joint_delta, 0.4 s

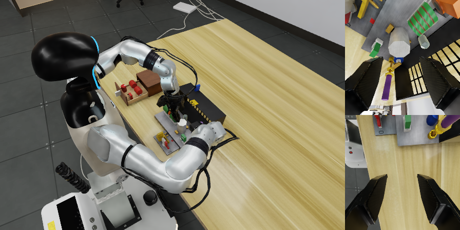R joints -66 -73 70 -4 27 28 68, 276 -166 120, -1 32 -95, 100 0 -1, 43. L joints -97 30 -97 19 54 -57 -18, 305 6 107, 18 -18 -97, 72 70 1, 49. Camera -16 -480 790, 33 56 -76, 86 -51 0

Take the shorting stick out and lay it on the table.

R561618405695639440416492 L500501502499488501493501
